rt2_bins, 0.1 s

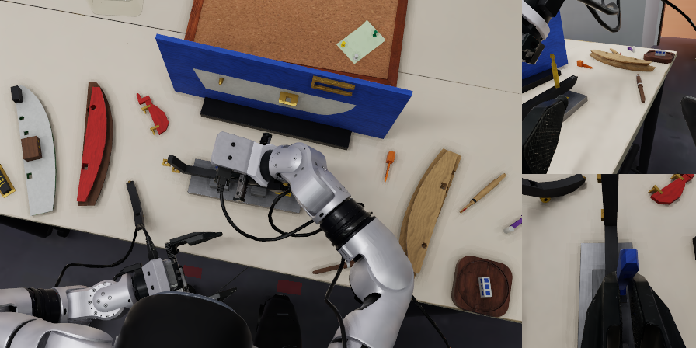R 314 56 73, 4 74 -68, 100 -1 4, 7. L 160 21 95, 49 -87 1, -87 -49 -1, 81. Camera 82 -54 940, 26 5 -96, 20 -98 0

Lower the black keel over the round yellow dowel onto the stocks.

0 128 128 128 128 128 128 255 128 128 128 128 128 128 1
